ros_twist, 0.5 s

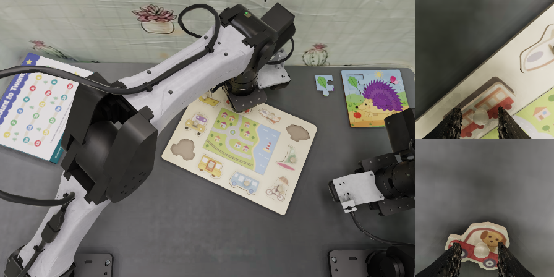R 153 -298 20, 1 -1 -100, 97 24 1, 32. L 351 -50 26, 2 -9 -100, -93 -37 1, 31. Camera 82 33 627, 29 -2 -96, -1 -100 1

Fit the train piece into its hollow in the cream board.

right_twist: {linear: {x: 0.000, y: 0.000, z: 0.000}, angular: {x: 0.00, y: 0.00, z: 0.00}}
right_gripper: {position: 0.032}
left_twist: {linear: {x: 0.001, y: 0.001, z: 0.000}, angular: {x: 0.07, y: -0.15, z: -1.46}}
left_gripper: {position: 0.030}
